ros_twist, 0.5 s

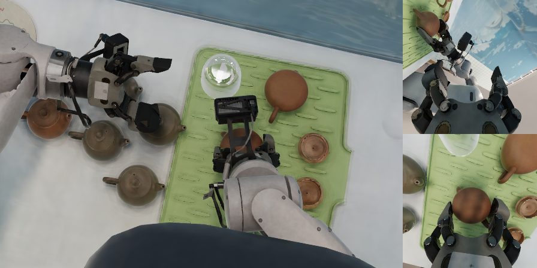R 387 -11 29, 48 15 -87, 31 -95 0, 85. L 411 129 197, 6 -99 -12, 59 -6 80, 99. Camera 179 18 1012, 22 5 -97, 22 -98 0

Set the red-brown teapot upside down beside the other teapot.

right_twist: {linear: {x: 0.000, y: -0.001, z: -0.001}, angular: {x: 0.00, y: 0.00, z: 0.00}}
right_gripper: {position: 0.044}
left_twist: {linear: {x: -0.001, y: 0.000, z: 0.001}, angular: {x: 0.00, y: 0.00, z: 0.00}}
left_gripper: {position: 0.100}
